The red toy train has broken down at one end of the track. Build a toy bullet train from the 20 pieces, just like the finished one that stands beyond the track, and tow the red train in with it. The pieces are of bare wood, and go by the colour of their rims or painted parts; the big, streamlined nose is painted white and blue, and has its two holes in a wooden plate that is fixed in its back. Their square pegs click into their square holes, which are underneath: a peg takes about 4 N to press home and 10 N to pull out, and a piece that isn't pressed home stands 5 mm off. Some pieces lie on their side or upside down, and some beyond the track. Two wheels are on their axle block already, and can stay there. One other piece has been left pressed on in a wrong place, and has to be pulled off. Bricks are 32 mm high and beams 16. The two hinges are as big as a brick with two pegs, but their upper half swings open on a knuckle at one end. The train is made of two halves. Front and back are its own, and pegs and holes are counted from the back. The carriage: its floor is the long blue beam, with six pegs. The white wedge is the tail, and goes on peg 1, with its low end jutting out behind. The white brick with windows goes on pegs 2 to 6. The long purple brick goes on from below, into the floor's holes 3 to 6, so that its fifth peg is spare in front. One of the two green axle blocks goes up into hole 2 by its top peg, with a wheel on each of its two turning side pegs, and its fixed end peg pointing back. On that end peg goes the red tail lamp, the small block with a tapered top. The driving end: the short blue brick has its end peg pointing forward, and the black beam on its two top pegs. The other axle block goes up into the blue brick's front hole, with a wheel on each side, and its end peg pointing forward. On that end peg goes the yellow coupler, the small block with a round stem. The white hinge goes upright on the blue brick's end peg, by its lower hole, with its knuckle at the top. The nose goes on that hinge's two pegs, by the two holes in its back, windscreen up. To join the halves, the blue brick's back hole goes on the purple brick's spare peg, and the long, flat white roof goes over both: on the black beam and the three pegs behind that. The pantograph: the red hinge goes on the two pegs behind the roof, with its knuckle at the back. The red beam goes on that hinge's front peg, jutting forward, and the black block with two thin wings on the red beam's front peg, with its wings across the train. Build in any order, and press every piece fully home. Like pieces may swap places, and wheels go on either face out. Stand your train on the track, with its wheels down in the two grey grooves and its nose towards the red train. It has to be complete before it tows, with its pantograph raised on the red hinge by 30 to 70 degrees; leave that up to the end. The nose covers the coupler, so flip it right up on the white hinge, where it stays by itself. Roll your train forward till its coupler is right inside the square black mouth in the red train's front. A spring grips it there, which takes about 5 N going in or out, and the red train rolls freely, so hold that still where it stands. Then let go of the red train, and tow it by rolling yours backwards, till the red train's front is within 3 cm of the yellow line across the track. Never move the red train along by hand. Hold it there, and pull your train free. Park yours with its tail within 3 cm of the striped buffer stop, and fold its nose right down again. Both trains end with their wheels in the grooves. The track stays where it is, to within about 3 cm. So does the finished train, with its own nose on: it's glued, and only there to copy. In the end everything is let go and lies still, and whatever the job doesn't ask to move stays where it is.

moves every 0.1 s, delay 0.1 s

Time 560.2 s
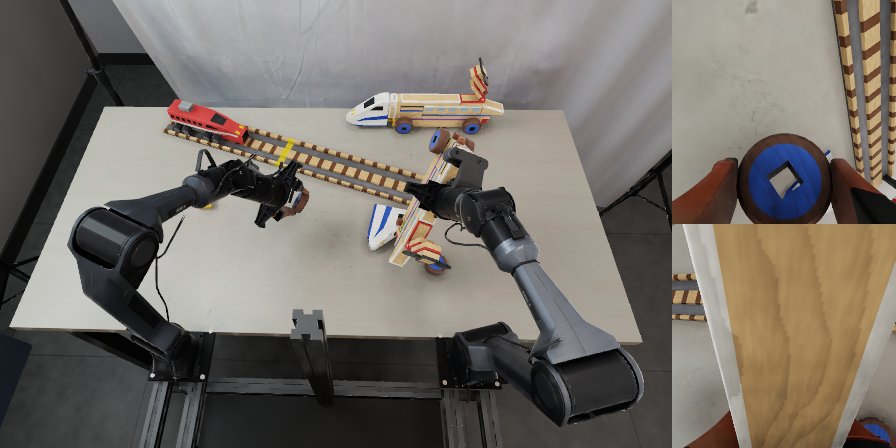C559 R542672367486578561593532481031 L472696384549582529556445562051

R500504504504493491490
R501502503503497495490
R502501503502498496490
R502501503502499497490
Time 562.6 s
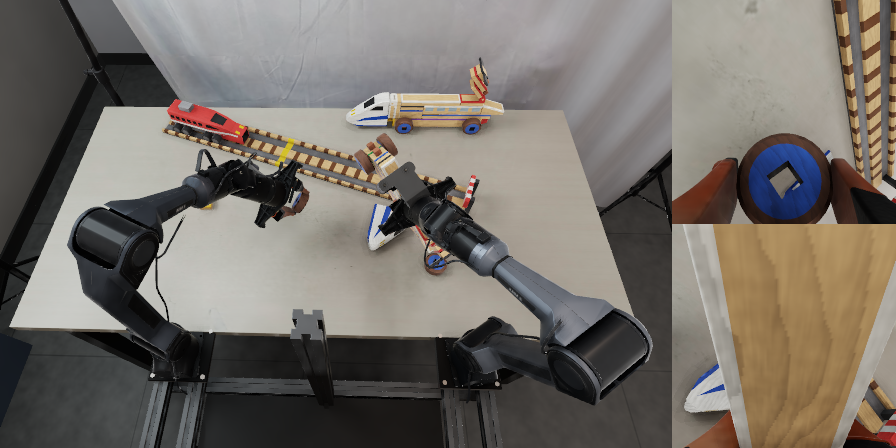C559 R529675370487571569580467549031 L472696384549582529556445562051

R484501498507483485490
R483501498507482485490
R483501497508482485490
R483501496508482485490
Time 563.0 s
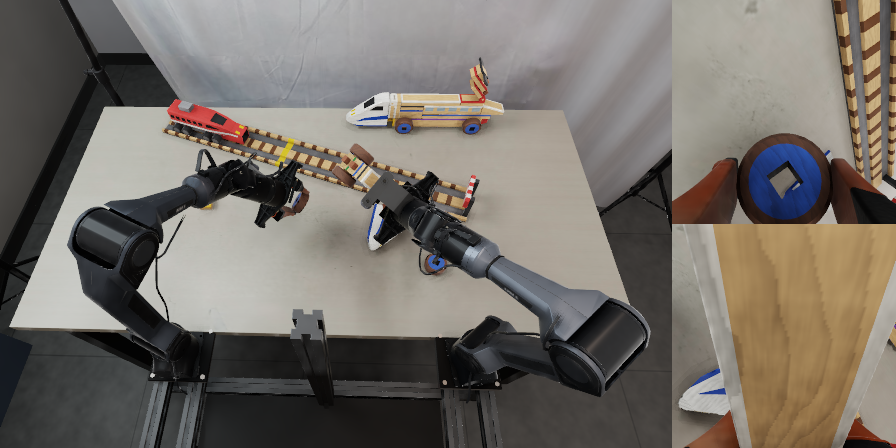C559 R522675369483568571562451562031 L472696384549582529556445562051

R483501495508482485490
R483500495508483486490
R482501494508482486490
R482501493508482486490
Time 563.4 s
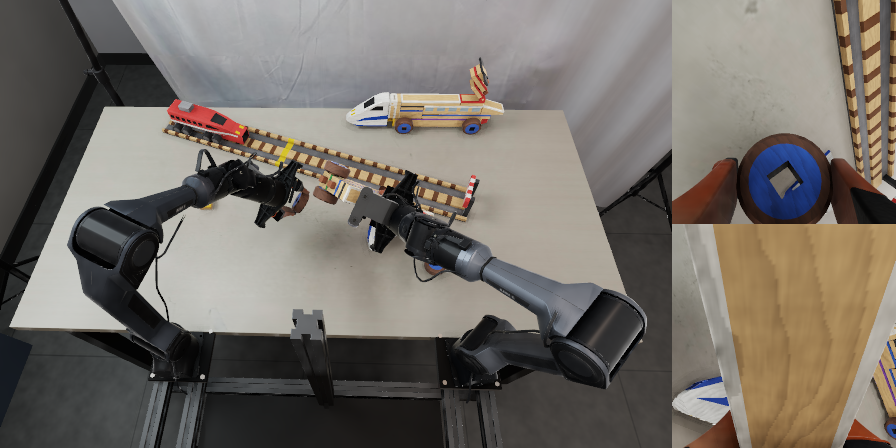C559 R515675368477565572539438568031 L472696384549582529556445562051

R482501492509482486490
R482502491509483486490
R482502491509483487490
R483502490509483487490
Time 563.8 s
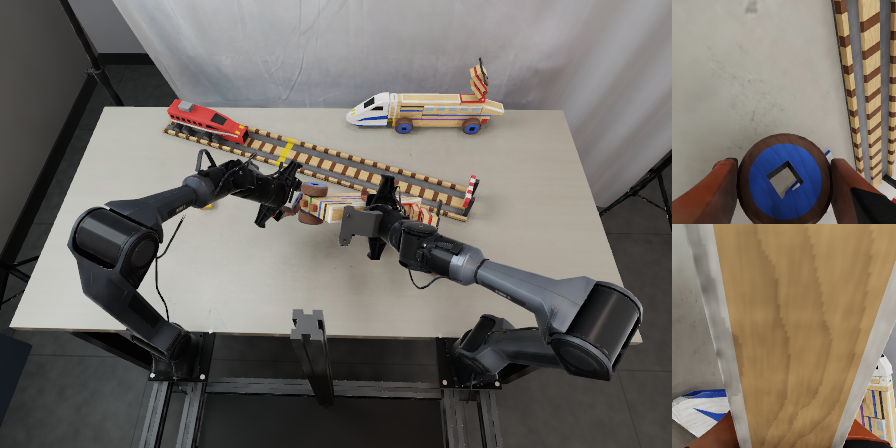C559 R507676365469562572513428568031 L472696384549582529556445562051

R483502490510483487490
R483502489510483487490
R483503488510483487490
R483503487510483487490
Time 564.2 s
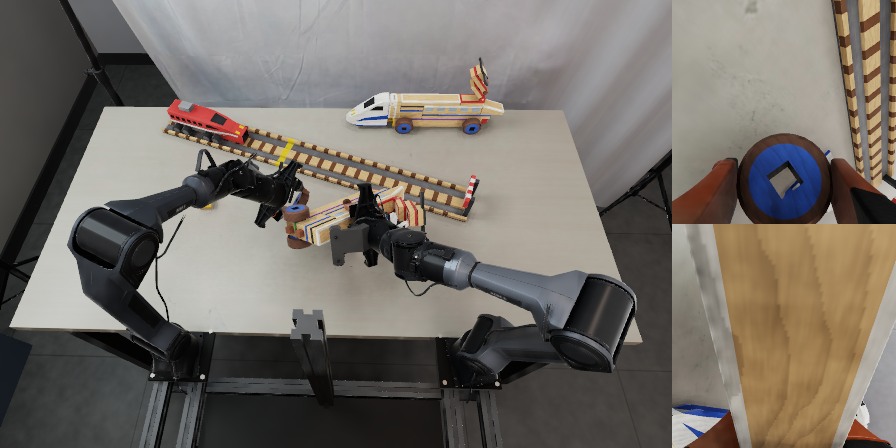C559 R499676361460560570489422561031 L472696384549582529556445562051

R483505487510483487490
R480511490509484486490
R476516492508485485490
R475523498505490485490
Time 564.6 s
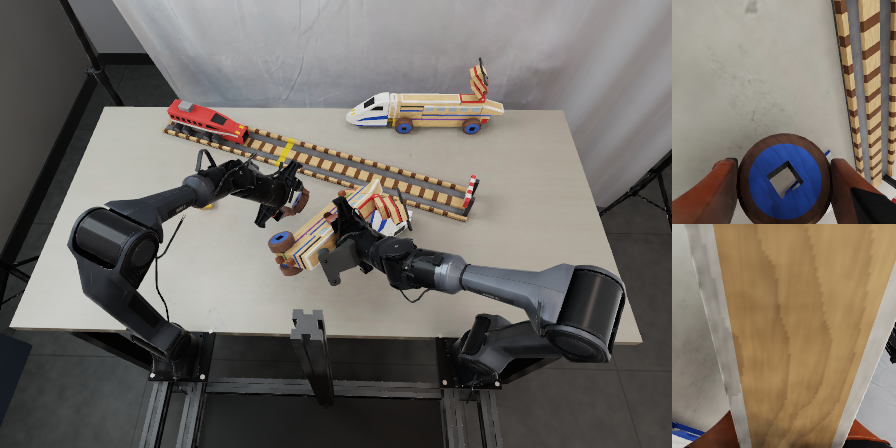C559 R492678356453560565467420550031 L472696384549582529556445562051

R476523504503495487490
R480520508502498490490
R486515510502500492490
R491512510503502493490
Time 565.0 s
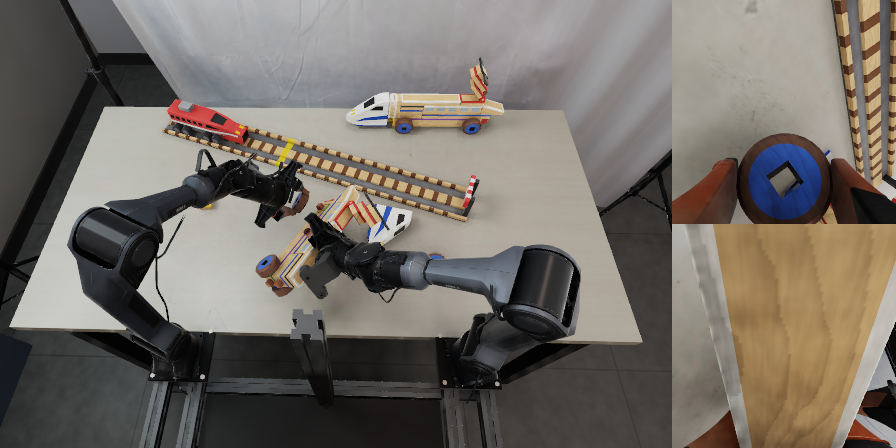C559 R482690353454567558448427544031 L472696384549582529556445562051

R494509509503503495490
R496506510503503496490
R499504510502504497490
R500501511502505497490
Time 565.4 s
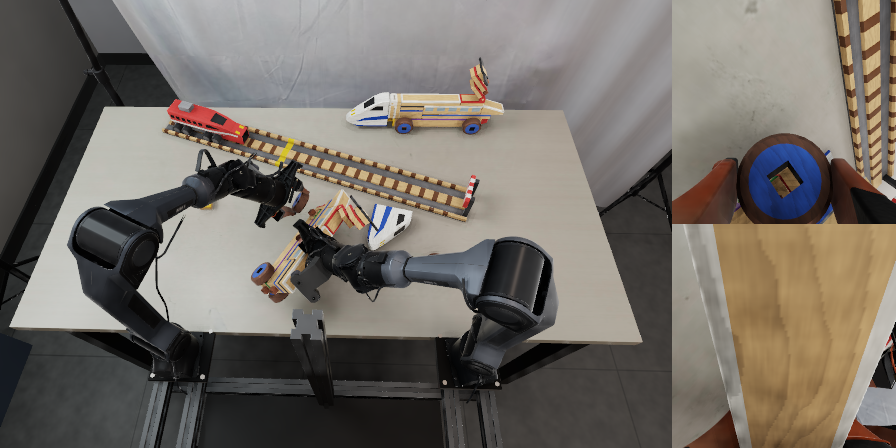C559 R477695353456570556442430542031 L472696384549582529556445562051

R501501510502505497490
R501501510503505497490
R502502510503505497490
R503500510503505498490
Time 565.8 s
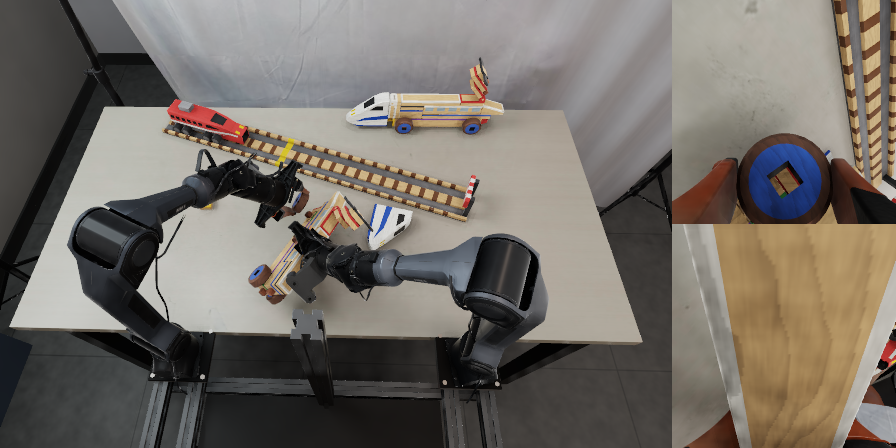C559 R475698353457572555440432542031 L472696384549582529556445562051

R505497511503506498490
R506494511503506499490
R506493511503506499490
R507494511503506499490
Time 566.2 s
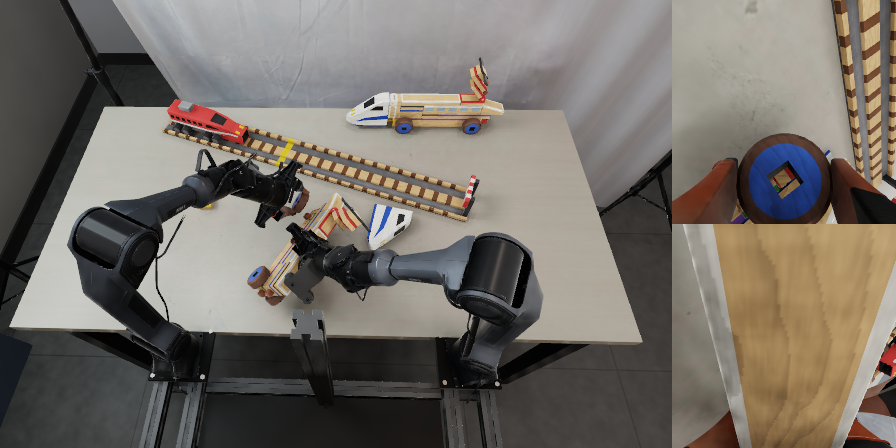C559 R475699353458572554439433542031 L472696384549582529556445562051

R508494510503506499490
R507495509503505499490
R506496507502504499490
R503497504
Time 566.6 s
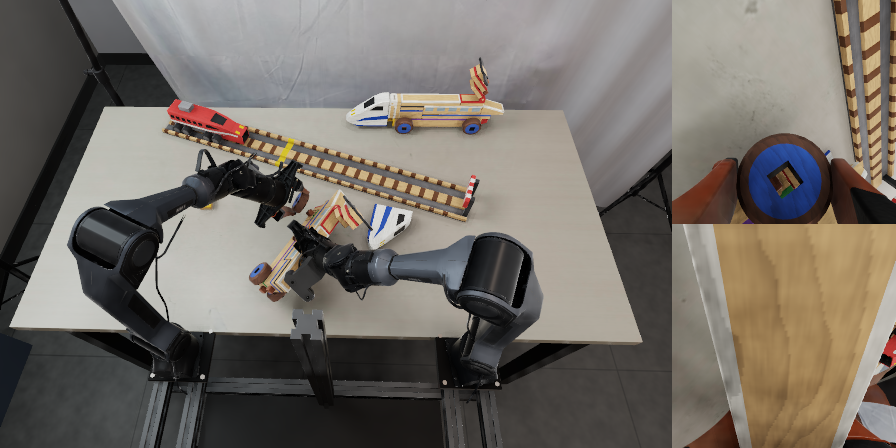C559 R476698355461572557439433543031 L472696384549582529556445562051

R501498502
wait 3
L502504498499499500490
L503508496498499499490
L505509495
